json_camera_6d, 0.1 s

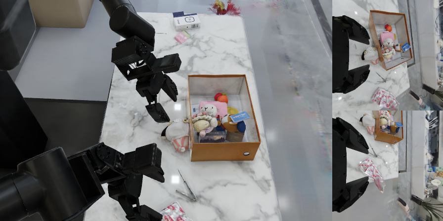R -3 219 740, 62 50 61, -5 80 -60, 82. L 23 3 964, 51 64 58, -27 75 -60, 76. Camera 911, 0 -60 -80
{"right": {"position": [-0.003, 0.219, 0.740], "rotation": [0.782, -0.343, -0.520, -0.049, 0.798, -0.600], "gripper": 0.082}, "left": {"position": [0.023, 0.003, 0.964], "rotation": [0.817, -0.150, -0.557, -0.269, 0.755, -0.599], "gripper": 0.076}}

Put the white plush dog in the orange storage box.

{"right": {"position": [-0.003, 0.219, 0.740], "rotation": [0.782, -0.343, -0.520, -0.050, 0.798, -0.601], "gripper": 0.082}, "left": {"position": [0.006, 0.019, 0.993], "rotation": [0.818, -0.062, -0.572, -0.339, 0.752, -0.565], "gripper": 0.082}}
